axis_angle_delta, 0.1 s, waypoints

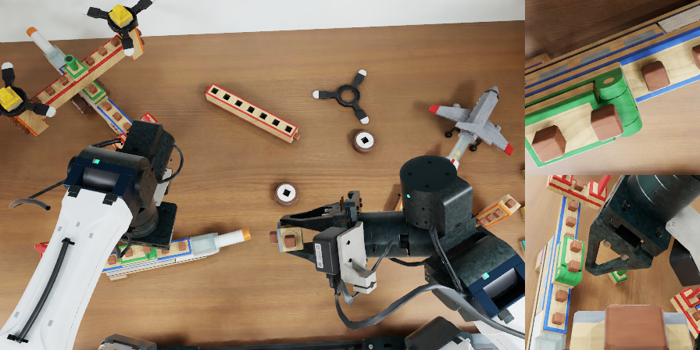R 162 -15 331, 9 95 -31, 85 9 52, 31. L 208 213 191, -2 15 -99, -17 -98 -14, 57. Camera 30 27 893, 36 -1 -93, -5 -100 -1

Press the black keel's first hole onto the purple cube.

right position: -0.1 0.0 0.0; rotation: -0.59 -0.66 -0.47 0.4; gripper: 0.0
left position: 0.4 -2.1 -0.3; rotation: 0.01 0.19 -0.98 38.2
